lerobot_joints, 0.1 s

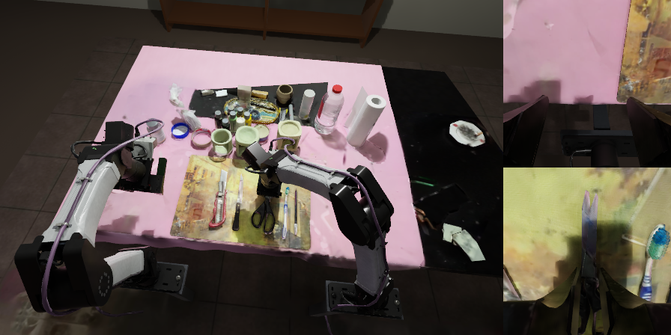R joints 47 121 86 -44 16 51, 298 -17 22, 33 -5 -94, -9 -100 2, 19. L joints 11 69 54 -56 4 11, 222 351 131, 34 0 -94, 0 -100 0, 86. Camera -101 20 845, 52 3 -85, 10 -99 2
{"right_j1.pos": 47.3, "right_j2.pos": 120.5, "right_j3.pos": 85.8, "right_j4.pos": -43.6, "right_j5.pos": 15.9, "right_j6.pos": 50.8, "right_grip.pos": 22, "left_j1.pos": 11.2, "left_j2.pos": 69.0, "left_j3.pos": 54.2, "left_j4.pos": -56.0, "left_j5.pos": 3.6, "left_j6.pos": 10.8, "left_grip.pos": 99}

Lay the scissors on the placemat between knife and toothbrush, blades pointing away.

{"right_j1.pos": 47.3, "right_j2.pos": 120.2, "right_j3.pos": 86.2, "right_j4.pos": -44.3, "right_j5.pos": 15.9, "right_j6.pos": 50.8, "right_grip.pos": 45, "left_j1.pos": 11.2, "left_j2.pos": 69.0, "left_j3.pos": 54.2, "left_j4.pos": -56.0, "left_j5.pos": 3.6, "left_j6.pos": 10.8, "left_grip.pos": 100}
